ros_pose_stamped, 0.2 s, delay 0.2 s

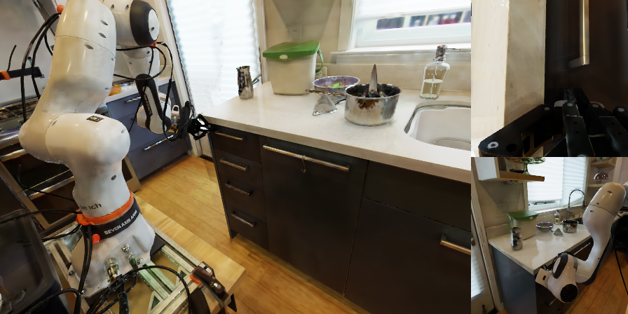R 586 252 -70, 79 -44 -44, -49 0 -87, 3. Camera -94 -567 377, 61 61 -51, 65 -75 -14
pose: {position: {x: 0.5862, y: 0.2524, z: -0.0701}, orientation: {x: -0.513, y: 0.676, z: -0.484, w: 0.214}}
gripper: {position: 0.0030}

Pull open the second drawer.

pose: {position: {x: 0.5344, y: 0.2450, z: -0.1024}, orientation: {x: -0.508, y: 0.675, z: -0.487, w: 0.222}}
gripper: {position: 0.0400}
